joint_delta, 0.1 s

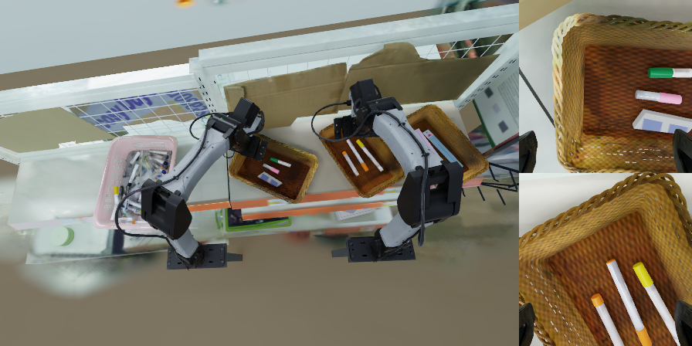R joints 9 101 80 -54 2 10, 379 -253 115, 25 0 -97, -2 -100 -1, 98. L joints -32 106 91 -63 -2 -8, 338 104 135, 19 -8 -98, -40 -92 0, 98. Camera -24 -4 957, 31 8 -95, -4 -99 -10

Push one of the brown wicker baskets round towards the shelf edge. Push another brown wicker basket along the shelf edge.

R504503507505509507500 L482542553502498497500
